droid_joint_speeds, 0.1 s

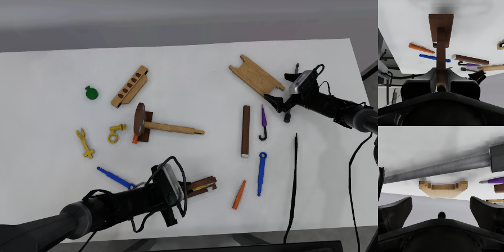R joints -23 151 -88 -84 -49 38, 545 -285 41, 63 59 -50, -68 73 0, 99. L joints -33 109 -27 50 -42 -14, 222 25 118, 22 -76 -61, 96 29 -1, 13. Camera 177 18 774, 31 -1 -95, -3 -100 0

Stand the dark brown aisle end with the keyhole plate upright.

[0.00, 0.00, 0.00, 0.00, 0.00, 0.00, 0.00, 0.03, 0.17, -0.02, -0.10, -0.10, 0.21, 1.00]
